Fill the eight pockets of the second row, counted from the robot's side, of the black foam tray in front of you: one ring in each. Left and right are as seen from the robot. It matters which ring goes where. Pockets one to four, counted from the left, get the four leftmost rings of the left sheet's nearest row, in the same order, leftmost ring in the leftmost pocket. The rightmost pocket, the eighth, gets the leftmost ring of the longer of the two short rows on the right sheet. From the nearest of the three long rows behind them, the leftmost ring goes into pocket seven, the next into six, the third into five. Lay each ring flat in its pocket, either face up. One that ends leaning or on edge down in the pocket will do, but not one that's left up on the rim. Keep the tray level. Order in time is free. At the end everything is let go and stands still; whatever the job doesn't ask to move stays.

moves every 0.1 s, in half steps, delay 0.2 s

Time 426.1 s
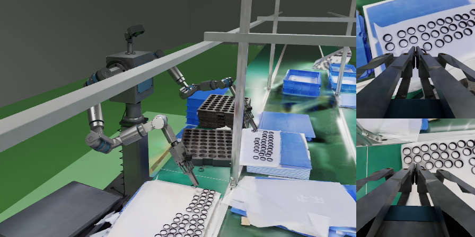C520 R521711588547585476455500411001e409666598 L628696731547580464439500421001e526648806

hold
hold
hold
hold
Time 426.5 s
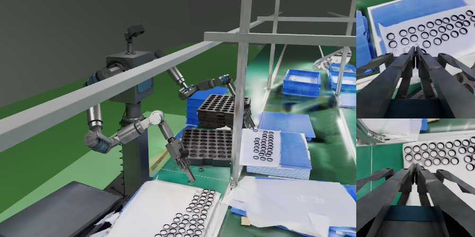C520 R519709589547585476455500411001e408665598 L626693733547580464439500421001e524651808

R502500523 L484502502
R504498547502498499500 L466504506503498501500
R507496591508496497500 L432510512510496498500
R510494622511496496500 L405512513514494497500
R512492638514492497500 L388518513517492500500
R511492643516490496500 L382516515521492499500
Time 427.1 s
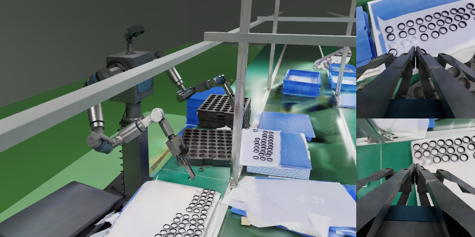C520 R519708602548585480455504411001e410667602 L616695735549582469441504419001e520656808

R511492643519492493500 L380516516525492497500
R511492643519492493500 L378516517525490497500e467524484
R511494643519490495500 L380516514525490497500e472518482
R511494643519490495500 L381516518526490497500
